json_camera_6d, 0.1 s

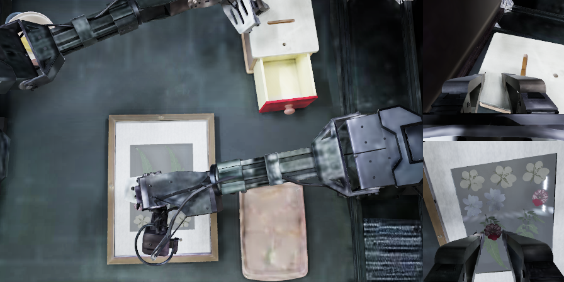R -88 104 734, -1 14 99, -99 -10 0, 21. L 110 -303 745, 70 -21 68, 38 92 -11, 24. Camera 810, 4 -14 -99
{"right": {"position": [-0.088, 0.104, 0.734], "rotation": [-0.104, 0.985, -0.140, -0.995, -0.105, 0.000], "gripper": 0.021}, "left": {"position": [0.110, -0.303, 0.745], "rotation": [0.604, -0.339, -0.721, 0.383, 0.917, -0.110], "gripper": 0.024}}

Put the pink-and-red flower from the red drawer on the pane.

{"right": {"position": [-0.113, 0.126, 0.728], "rotation": [-0.130, 0.981, -0.147, -0.991, -0.135, -0.023], "gripper": 0.019}, "left": {"position": [0.107, -0.302, 0.753], "rotation": [0.622, -0.351, -0.699, 0.388, 0.915, -0.114], "gripper": 0.024}}
